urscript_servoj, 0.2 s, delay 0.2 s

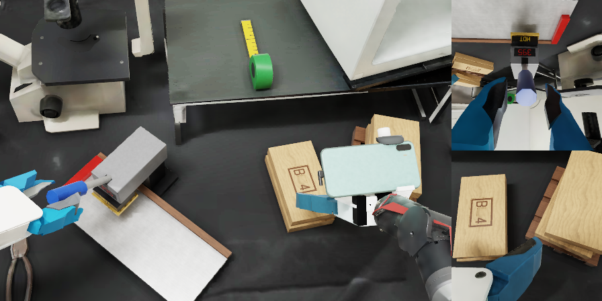R joints -9 73 -45 18 30 111, 363 -302 102, 62 0 -78, 1 -100 0, 124. L joints 17 75 -67 -42 65 27, 376 166 205, 54 -52 -67, 69 72 0, 40. Camera 3 5 918, 50 -12 -85, -15 -99 6
servoj([-0.1594, 1.2783, -0.7892, 0.3117, 0.5240, 1.9421]) # right
rq_move(6) # right
servoj([0.3050, 1.3079, -1.1769, -0.7278, 1.1323, 0.4659]) # left
rq_move(174) # left

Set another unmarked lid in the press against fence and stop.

servoj([-0.3987, 1.3472, -1.0014, 0.1920, 0.6906, 2.1017]) # right
rq_move(171) # left
